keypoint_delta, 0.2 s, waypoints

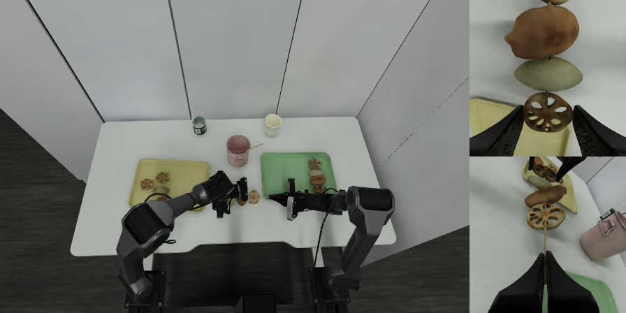R 158 968 391, -87 40 29, -1 -59 81, 1. L -40 955 382, -6 98 20, 2 20 -98, 54. Camera 1034, 1 86 50, 100 -2 0

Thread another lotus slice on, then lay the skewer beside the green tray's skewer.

R500500500500496505500501497 L514497484495500533494487520
